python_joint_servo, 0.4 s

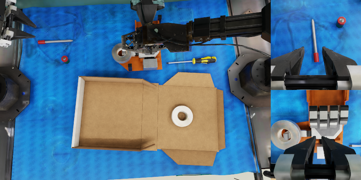R joints -9 16 8 -19 65 90, 127 -56 95, 31 -1 -95, -1 -100 0, 9. L joints 92 -16 56 -49 64 125, 201 332 100, -2 -68 -73, -100 8 -5, 29. Camera -170 -7 771, 20 -1 -98, -6 -100 0
right.servo_j([-0.152, 0.284, 0.138, -0.336, 1.131, 1.567])
right.gripper.move(0.009)
left.servo_j([1.602, -0.277, 0.972, -0.858, 1.125, 2.188])
left.gripper.move(0.029)

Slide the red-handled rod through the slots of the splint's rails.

right.gripper.move(0.010)
left.servo_j([1.658, -0.187, 1.046, -0.941, 1.055, 2.293])
